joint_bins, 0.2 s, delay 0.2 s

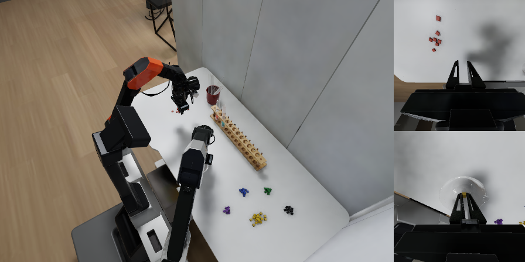R joints 45 141 -116 61 -2 0, 291 -5 33, -2 -2 -100, 75 -67 0, 7. L joints -7 118 -84 52 0 -8, 340 295 96, 0 1 -100, 5 -100 0, 18. Camera 42 -425 1025, 27 50 -82, 87 -49 -1

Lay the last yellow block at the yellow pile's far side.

102 113 161 110 129 78 5 128 128 128 128 128 128 49
